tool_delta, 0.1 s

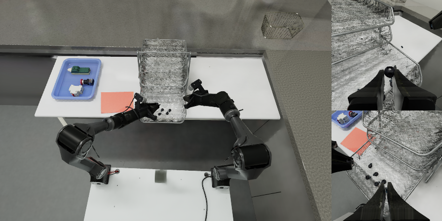R 103 770 492, -62 63 47, 71 21 67, 2. L -46 825 478, 73 37 57, 67 -25 -70, 14. Camera 978, 0 88 48, 100 0 0

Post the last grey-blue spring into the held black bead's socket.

R537452537536515512498 L524540516461504480486
